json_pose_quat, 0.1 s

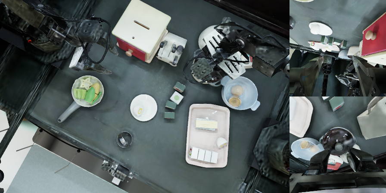R 160 -106 94, 0 1 -100, 50 87 1, 56. L -5 187 142, 2 -80 -60, 97 17 -19, 60. Camera -114 17 717, 10 5 -99, 46 -89 0
{"right": {"position": [0.160, -0.106, 0.094], "rotation": [0.000, -0.257, -0.966, -0.007], "gripper": 0.056}, "left": {"position": [-0.005, 0.187, 0.142], "rotation": [0.280, 0.543, 0.713, -0.345], "gripper": 0.060}}

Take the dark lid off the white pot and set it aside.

{"right": {"position": [0.159, -0.107, 0.092], "rotation": [0.000, -0.256, -0.967, -0.004], "gripper": 0.055}}
